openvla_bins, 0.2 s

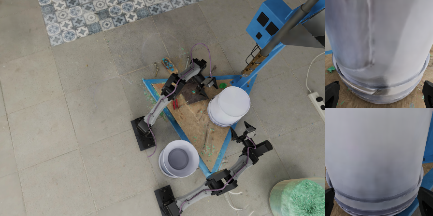R 462 110 1177, -36 -84 40, 93 -35 10, 89. L 315 -100 1237, 68 73 6, -71 68 -19, 88. Camera 1262, 0 -27 -96

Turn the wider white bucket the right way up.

124 118 130 128 128 128 254 137 134 126 128 128 127 250
